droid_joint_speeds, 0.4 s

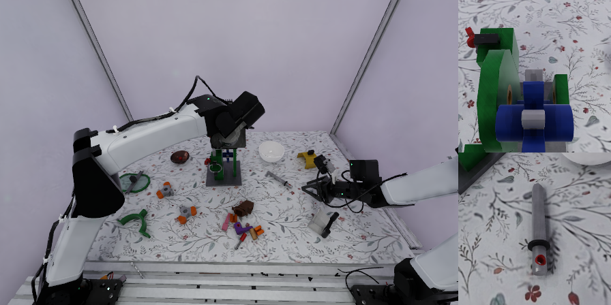R joints 2 93 27 24 -41 -15, 330 -277 60, 51 68 -53, 66 -70 -26, 44. L joints -56 130 133 -64 -37 -47, 390 20 236, 71 3 -70, 4 -100 0, 10. Camera -74 2 598, 74 3 -67, 2 -100 -2

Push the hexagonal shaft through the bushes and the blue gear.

[0.00, 0.00, 0.00, 0.01, 0.00, 0.01, 0.53, 0.05, 0.08, 0.07, 0.02, 0.05, 0.04, 1.00]
